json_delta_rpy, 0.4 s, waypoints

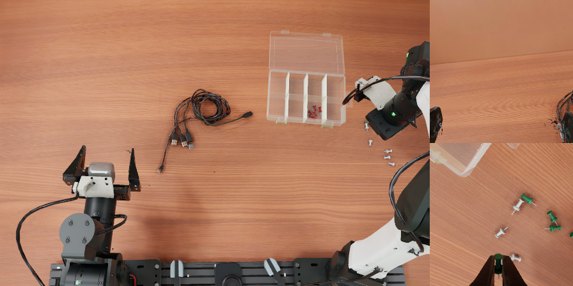R 322 -356 84, 2 -1 -100, 55 -84 2, 7. L 244 240 173, 100 -3 -9, -4 -99 -13, 93. Camera 43 19 881, 30 1 -96, -1 -100 -1

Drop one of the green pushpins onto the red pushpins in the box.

{"right": {"position": {"x": 27.5, "y": 91.5, "z": -7.1}, "rotation": {"roll": 0.4, "pitch": 1.7, "yaw": 1.8}, "grip": 0.00}, "left": {"position": {"x": 0.0, "y": 0.0, "z": 0.2}}}
